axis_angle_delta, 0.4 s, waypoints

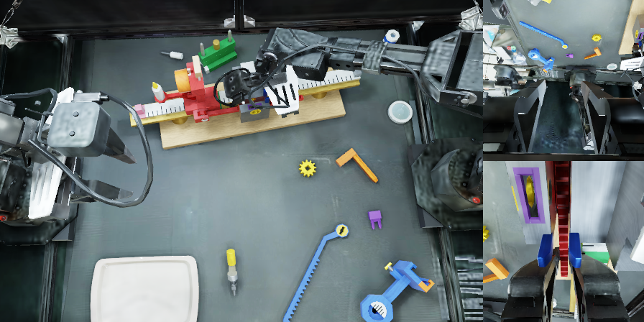R 194 -96 81, -1 -16 -99, 99 16 -3, 8. L -45 163 381, -10 -63 -77, 99 -5 -9, 38. Camera -171 13 885, 27 -1 -96, -3 -100 0

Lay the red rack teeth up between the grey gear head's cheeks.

right position: -0.2 -0.1 0.2; rotation: 0.56 -0.02 -0.83 0.6; gripper: 0.0
left position: 0.0 0.0 0.0; rotation: 0.04 0.46 -0.88 0.1; gripper: 3.9
